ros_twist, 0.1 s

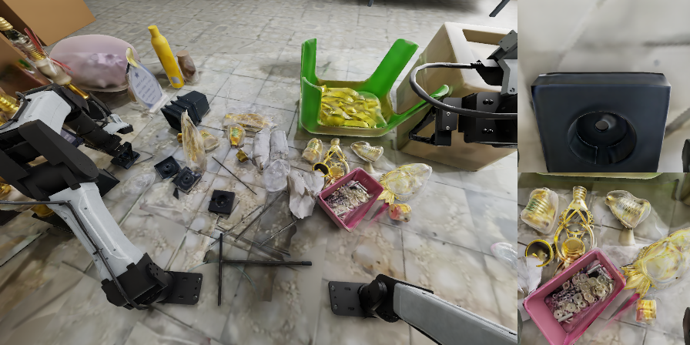R 281 -315 305, 49 0 -87, -1 -100 -1, 98. L 402 561 36, 2 2 -100, -31 -95 -2, 97. Camera 53 4 541, 50 5 -87, 5 -100 -2

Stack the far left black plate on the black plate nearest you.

right_twist: {linear: {x: 0.000, y: 0.000, z: 0.000}, angular: {x: 0.00, y: 0.00, z: 0.00}}
right_gripper: {position: 0.098}
left_twist: {linear: {x: -0.005, y: -0.001, z: -0.042}, angular: {x: -0.04, y: 0.06, z: 0.00}}
left_gripper: {position: 0.098}
